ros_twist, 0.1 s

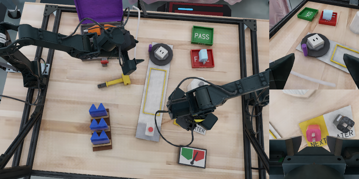R -87 -177 63, 0 0 -100, -58 -82 0, 52. L 132 39 117, 29 -77 -57, -94 -35 0, 79. Camera -258 27 964, 26 2 -97, 8 -100 0

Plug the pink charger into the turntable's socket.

right_twist: {linear: {x: -0.002, y: 0.004, z: -0.030}, angular: {x: 0.00, y: 0.00, z: 0.00}}
right_gripper: {position: 0.052}
left_twist: {linear: {x: 0.000, y: 0.000, z: 0.000}, angular: {x: 0.00, y: 0.00, z: 0.00}}
left_gripper: {position: 0.080}
